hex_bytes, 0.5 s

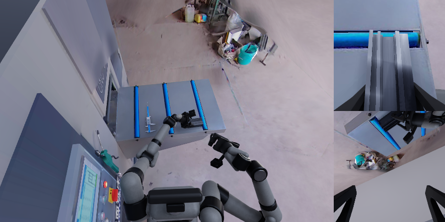R 246 814 390, -6 64 77, -89 -39 25, 90. L 161 1127 676, 74 66 10, 12 0 -99, 52. Camera 1156, -2 82 57, 100 2 0

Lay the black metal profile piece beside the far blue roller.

80080080080080080003A74E694438AA67F0581DF4
